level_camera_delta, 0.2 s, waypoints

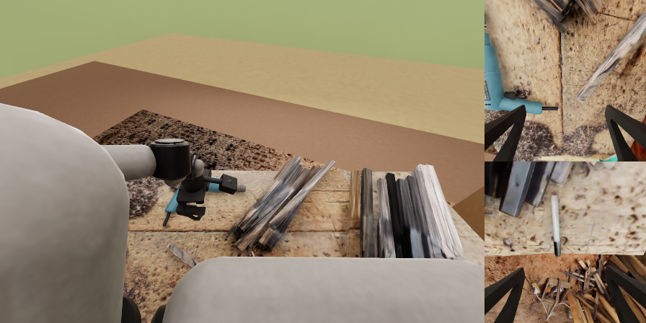R 643 494 80, -1 100 0, 100 1 2, 90. L -122 455 287, -1 100 0, -1 0 -100, 89. Base. Camera 665, 0 70 71, 100 0 0

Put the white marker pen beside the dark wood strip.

R506502498500499500457 L500500500 B499500500
